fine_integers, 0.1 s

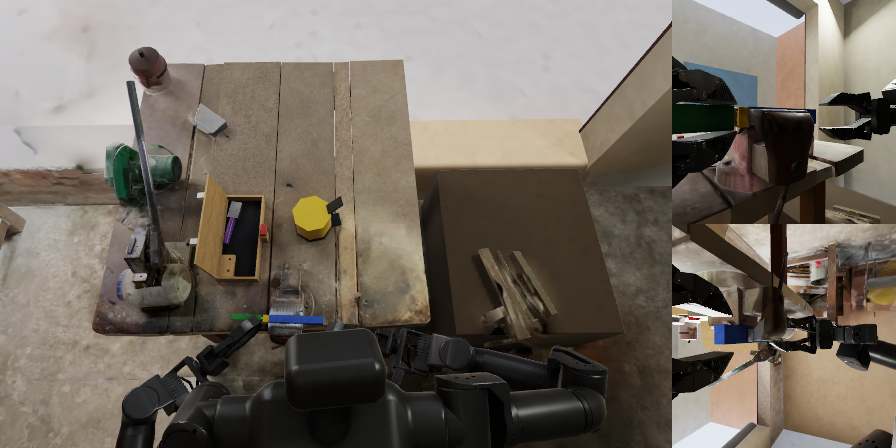R 217 0 149, 29 96 -1, 1 0 100, 43. L 234 197 147, 68 -74 1, 0 -2 -100, 32. Camera 17 -13 1265, 41 0 -91, -1 -100 0
21723,39,14852,3214,20735,20646,4317,23443,19698,14676,-7034,17754,-18030,3175

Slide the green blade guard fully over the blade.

21981,718,14845,3206,20728,20655,4363,23442,19696,14673,-7033,17757,-18035,4432
